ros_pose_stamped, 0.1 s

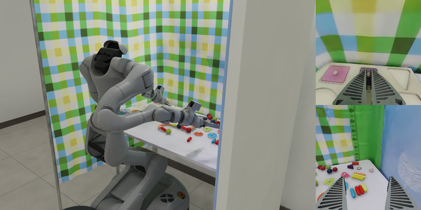R 326 -421 176, 88 -32 -35, -35 -94 -2, 119. L 730 224 26, 83 12 -54, 14 -99 0, 11. Camera -1012 -1138 825, 72 60 -34, 64 -77 0
right_pose: {position: {x: 0.3263, y: -0.4207, z: 0.1757}, orientation: {x: 0.808, y: -0.150, z: 0.563, w: 0.093}}
right_gripper: {position: 0.1191}
left_pose: {position: {x: 0.7305, y: 0.2243, z: 0.0258}, orientation: {x: -0.876, y: -0.060, z: -0.477, w: 0.034}}
left_gripper: {position: 0.0108}

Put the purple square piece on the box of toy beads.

right_pose: {position: {x: 0.3264, y: -0.4205, z: 0.1757}, orientation: {x: 0.807, y: -0.150, z: 0.563, w: 0.094}}
left_pose: {position: {x: 0.7318, y: 0.2234, z: 0.0313}, orientation: {x: -0.877, y: -0.061, z: -0.476, w: 0.034}}
left_gripper: {position: 0.0058}
